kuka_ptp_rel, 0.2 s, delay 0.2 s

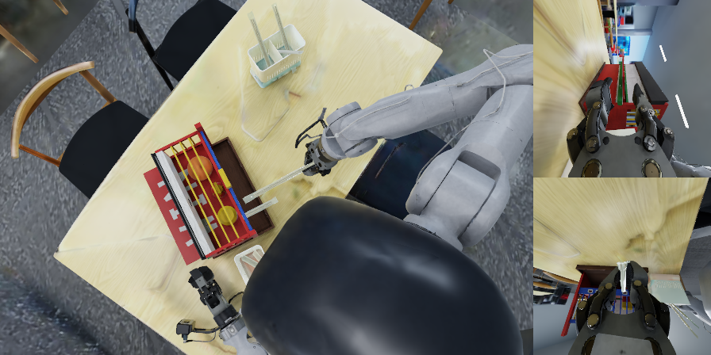R joints -94 -10 62 -131 135 12 -51, 232 -241 96, 15 26 -95, -91 42 -3, 9. L joints 120 -95 -90 -91 4 -39 -18, 299 155 98, 95 -30 -1, 1 0 100, 33. Camera 196 -3 1179, 10 -13 -99, -80 -60 0

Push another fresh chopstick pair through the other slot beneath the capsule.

R: PTP_REL {A1 0.00, A2 -0.66, A3 -0.14, A4 0.05, A5 0.39, A6 -0.49, A7 -0.49}
R: GRIP(3.2)
L: GRIP(32.6)
